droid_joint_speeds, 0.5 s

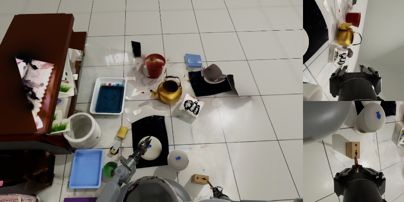R joints -54 -19 -60 139 13 -31 26, 125 -387 275, 38 -7 -92, 90 -17 39, 5. L joints 77 -69 -8 -105 -114 9 -3, 444 -3 314, 77 -60 -21, 32 8 95, 36. Camera 66 -1 1542, 48 -2 -88, -4 -100 0

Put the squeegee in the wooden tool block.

[0.03, 0.07, 0.05, 0.00, 0.03, -0.08, -0.04, 1.00, 0.00, 0.00, 0.00, 0.00, 0.00, 0.00, 0.00, 0.62]
